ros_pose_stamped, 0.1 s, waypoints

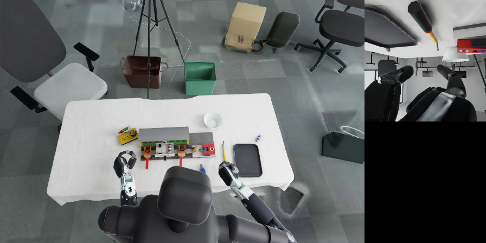R 314 -251 100, 86 -20 -47, 22 97 0, 39, tips 17 11 127, 21 79 147, 6 39 86, -11 34 83, -29 33 81. L 338 292 105, 83 -6 -55, 11 99 6, 17, tips -35 14 128, -32 65 144, -11 34 85, 6 36 82, 22 39 80. Camera -10 -12 1197, 46 2 -89, 7 -100 2
right_pose: {position: {x: 0.3144, y: -0.2510, z: 0.1004}, orientation: {x: 0.096, y: 0.853, z: -0.058, w: 0.510}}
right_gripper: {position: 0.0385}
right_thumb: {thumb_x: 0.0170, thumb_y: 0.0115, thumb_z: 0.1272}
right_index: {index_x: 0.0211, index_y: 0.0788, index_z: 0.1474}
right_middle: {middle_x: 0.0058, middle_y: 0.0385, middle_z: 0.0864}
right_ring: {ring_x: -0.0113, ring_y: 0.0344, ring_z: 0.0828}
right_little: {little_x: -0.0285, little_y: 0.0326, little_z: 0.0807}
left_pose: {position: {x: 0.3383, y: 0.2921, z: 0.1050}, orientation: {x: 0.063, y: 0.879, z: 0.002, w: 0.473}}
left_gripper: {position: 0.0166}
left_thumb: {thumb_x: -0.0346, thumb_y: 0.0141, thumb_z: 0.1284}
left_index: {index_x: -0.0321, index_y: 0.0646, index_z: 0.1437}
left_middle: {middle_x: -0.0115, middle_y: 0.0343, middle_z: 0.0846}
left_ring: {ring_x: 0.0061, ring_y: 0.0362, ring_z: 0.0825}
left_little: {little_x: 0.0220, little_y: 0.0385, little_z: 0.0796}

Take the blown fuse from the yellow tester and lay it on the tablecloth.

right_pose: {position: {x: 0.3150, y: -0.2513, z: 0.0993}, orientation: {x: 0.091, y: 0.854, z: -0.057, w: 0.510}}
right_gripper: {position: 0.0445}
right_thumb: {thumb_x: 0.0169, thumb_y: 0.0131, thumb_z: 0.1273}
right_index: {index_x: 0.0211, index_y: 0.0772, index_z: 0.1473}
left_pose: {position: {x: 0.3298, y: 0.2714, z: 0.1050}, orientation: {x: 0.203, y: 0.865, z: 0.052, w: 0.456}}
left_gripper: {position: 0.0000}
left_thumb: {thumb_x: -0.0347, thumb_y: 0.0130, thumb_z: 0.1284}
left_index: {index_x: -0.0321, index_y: 0.0648, index_z: 0.1438}
left_ring: {ring_x: 0.0061, ring_y: 0.0362, ring_z: 0.0823}
